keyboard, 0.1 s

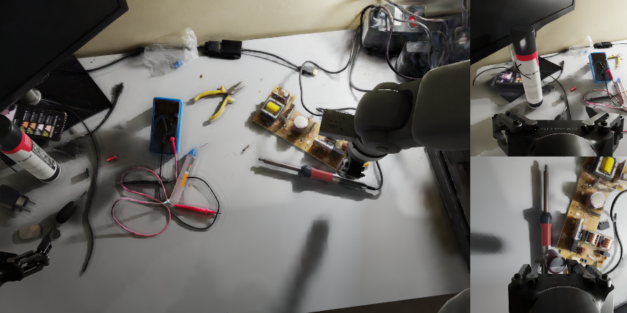R 231 917 313, 3 99 10, 27 -11 96, 37. L -377 826 171, 10 59 80, 99 4 -15, 102. Camera 999, 0 94 34, 100 0 0

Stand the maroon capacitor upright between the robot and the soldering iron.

R> a15 s10 x36
